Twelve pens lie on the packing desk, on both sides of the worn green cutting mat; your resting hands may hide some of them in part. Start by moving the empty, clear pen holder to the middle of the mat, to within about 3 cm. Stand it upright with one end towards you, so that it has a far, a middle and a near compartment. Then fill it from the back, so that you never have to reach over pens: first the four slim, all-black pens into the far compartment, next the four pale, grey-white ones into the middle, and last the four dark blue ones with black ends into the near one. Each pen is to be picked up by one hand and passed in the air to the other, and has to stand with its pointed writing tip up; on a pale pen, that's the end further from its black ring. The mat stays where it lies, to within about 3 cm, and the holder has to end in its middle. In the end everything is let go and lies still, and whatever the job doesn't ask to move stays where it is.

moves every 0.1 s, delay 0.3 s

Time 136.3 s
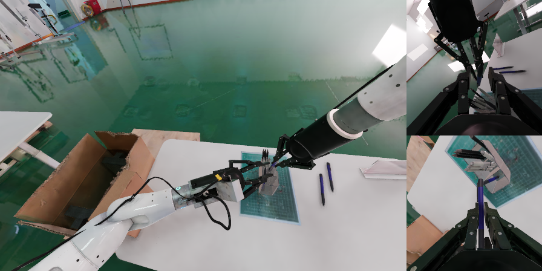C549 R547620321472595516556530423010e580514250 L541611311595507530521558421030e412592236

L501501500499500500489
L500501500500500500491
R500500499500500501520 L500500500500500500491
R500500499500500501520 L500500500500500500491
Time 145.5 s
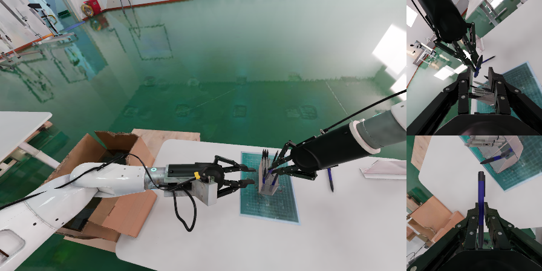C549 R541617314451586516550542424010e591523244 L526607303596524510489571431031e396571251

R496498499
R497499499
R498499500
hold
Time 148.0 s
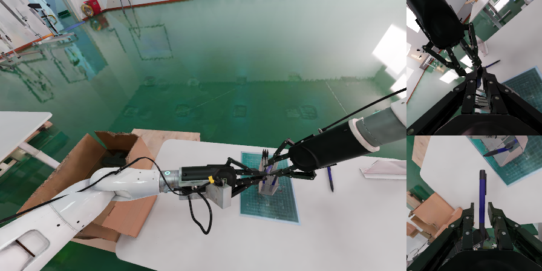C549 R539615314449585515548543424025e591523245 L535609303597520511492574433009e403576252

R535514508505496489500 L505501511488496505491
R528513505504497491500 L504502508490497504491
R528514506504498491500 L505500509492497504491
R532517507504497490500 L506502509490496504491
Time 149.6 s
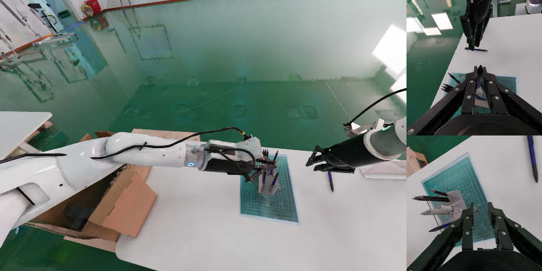C549 R583635325493595531580524445025e595523241 L545614315587547512502522402009e410554273

R521515503502497493500 L507499505496497503491
R521514502502497493500 L507498506496497503491
R527517506504496491500 L507502506493494505491
R532523504503495489500 L510499507494493506491
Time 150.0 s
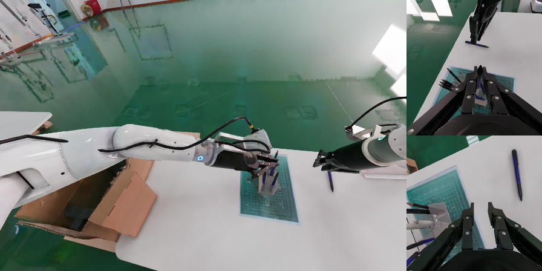C549 R593642328503594535586516451025e596526240 L548615318583554514509512401009e416545278

R522515502502497493500 L507498505498496503491
R520514503502496494500 L507498504498496503491e515485506
R524516505503496492500 L506502504494493505491
R526518501503497492500 L510498503496495505491
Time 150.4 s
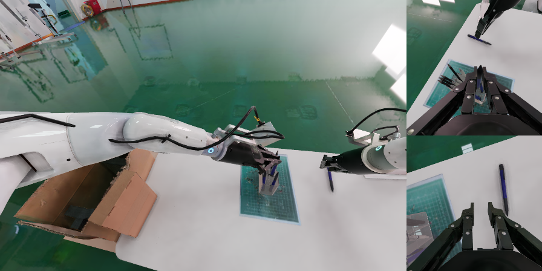C549 R603648330512591539589508456025e597530240 L551616321578560516517504402009e422537282

R518512502502496494500 L507499503497496504491
R515510501501497495500 L505501503498496503491
R514509501502498496500 L504501503498496503491
R511509500501499496500 L505499502498496503491
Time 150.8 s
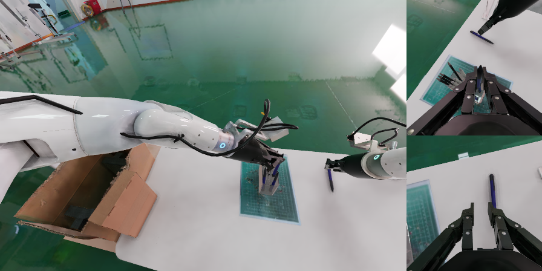C549 R611654332518588544592501461025e597534239 L553616322573566518526497403009e429529285

R510507499501499497500 L505498503498497502491
R507505500501498497500 L504499502499498502491e508496501
R508506499 L502500501498497501491
R508507499500499497500 L503499501499498501491
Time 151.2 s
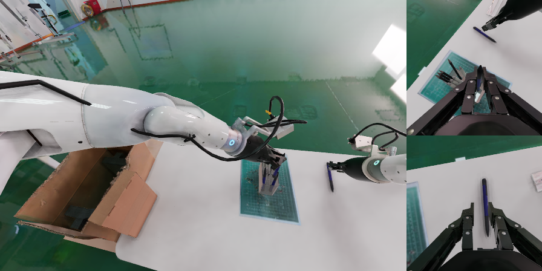C549 R615657333522586547593497462025e597537239 L555617323569570519532494406009e435524286

R507506500501499498500 L503499502499497502491
R504504499500498498500 L502499502
R504503498
R503501498
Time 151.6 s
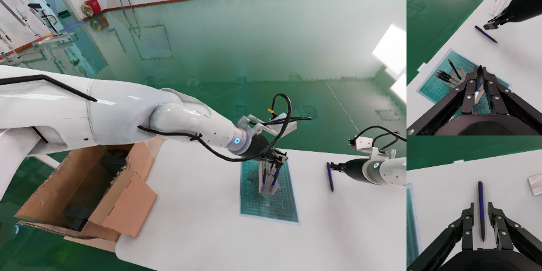C549 R618658334524584548593495463025e597538239 L556617323567571520537492407009e438523286

R501502498
R501502498
R502501498
R502502498
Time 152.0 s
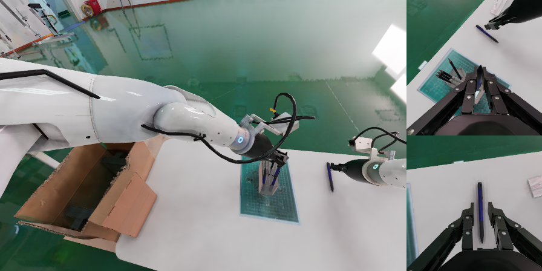C549 R618659334524584549593494464025e597539239 L556617324566572521537493408009e440521286

R502502498
R501502498
R501502498
R501502498
R501502498
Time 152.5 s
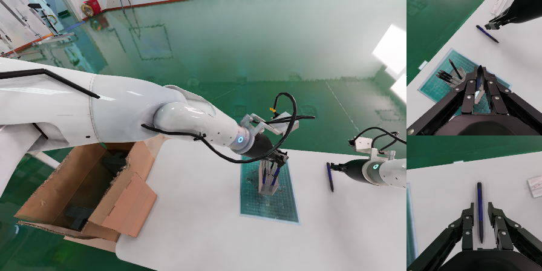C549 R619659334524584549593494464025e597540238 L556617324566572521537493408009e440522286

R501502498
R501502498
R504512501503500502500 L499514498
R507521505506500504500 L498527497
R507524501504500504500 L497537494
R503520501502501503500 L498537494e499530500
R500516501502502503500 L498532494e498529499
R498514500 L498532495
R499512500 L498533497
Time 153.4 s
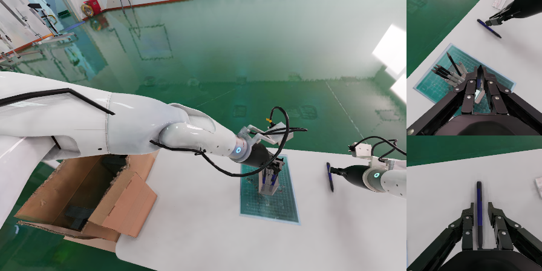C549 R621667335520582553594499466025e597548235 L555628323566572521538493408009e441527286

R499507501 L498523495
R499504500500500500492 L499516495
R500502499500500500492 L501514499e497519497
R500502499499500500478 L500514496e497518497
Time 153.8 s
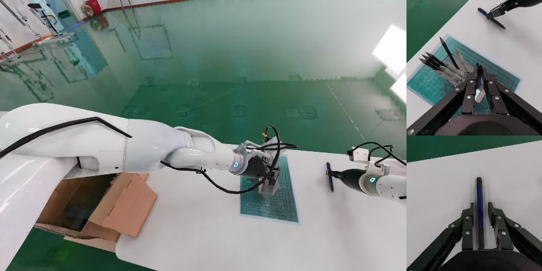C549 R620672335519582554594501465025e595555235 L554640322566572521538493408009e441538285

R500501500500500500482 L499509497
R499501500500500500491 L499503501500500499514
R500501499500499500491 L499501500500500499513
R501497499500500500491 L496496499498499501511
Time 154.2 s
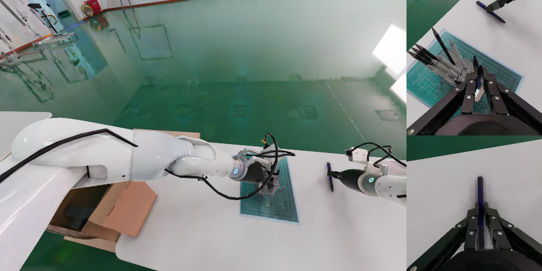C549 R620672335519582554594501465010e594556235 L554646320566572521537493407009e440543285

R502494498 L494491497498501502500
R502483500499499500491 L489481497499503503500
R502476500499500501491 L484476496498503503500
R495472500498504505491 L483473498500504501510e477490499
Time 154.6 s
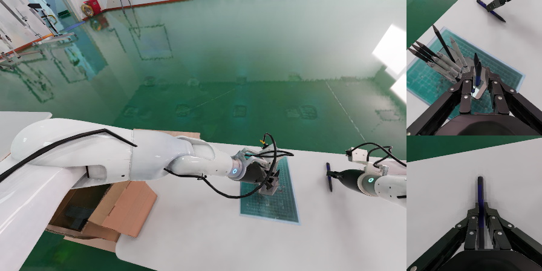C549 R620672335519582554593502464010e595555235 L553645320565573520537493407021e439542285

R488474497497505508491 L482474497501506499510e473496497
R478472498497507511491 L480478498502508499507
R473472497496510513491 L480478499502507498500
R470474497496509512491 L484479500504506496500
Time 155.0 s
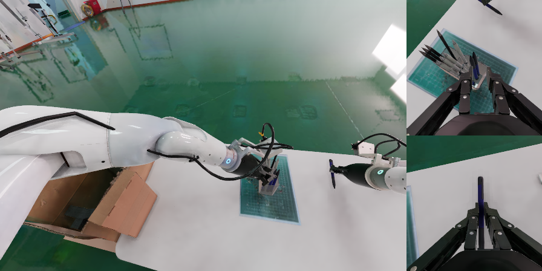C549 R618663335516584552592506462010e598546235 L548636318564575516530494405027e434537285

R469478497496507512491 L485482499504507496500
R473482497497505510491 L487487498503506497500
R474481497497506510491 L488488499503504497500
R470481496497506510491 L488488498505506497500
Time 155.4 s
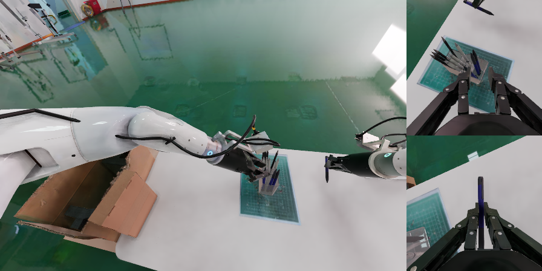C549 R607652334507589546584520449009e599537236 L541627318569572512517500402031e423536283

R469480497497506511491 L487488498505506496500
R481489498498503506491 L492493499502503497500
R482489498498504506491 L492494498502503498500
R474486496496505508491 L491490498505505497500
